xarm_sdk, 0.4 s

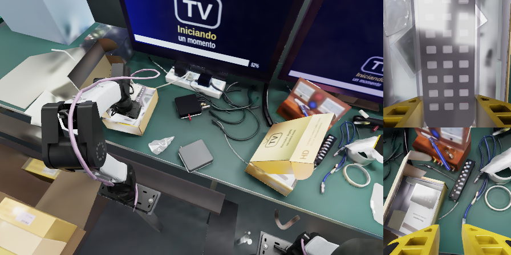R 273 -362 302, 62 17 -77, 5 -98 -17, 20. L 269 414 99, 29 27 -92, 12 -96 -24, 42. Camera -123 -3 750, 52 20 -83, 35 -94 0
right.set_servo_cartesian([272.8, -362.5, 302.0, -167.3, -38.2, -4.7])
right.set_gripper_position(176)
left.set_servo_cartesian([268.9, 413.6, 99.1, -165.3, -18.0, 2.4])
left.set_gripper_position(374)

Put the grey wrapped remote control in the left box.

right.set_gripper_position(177)
left.set_servo_cartesian([270.2, 415.8, 91.2, -165.9, -18.5, 2.5])
left.set_gripper_position(0)
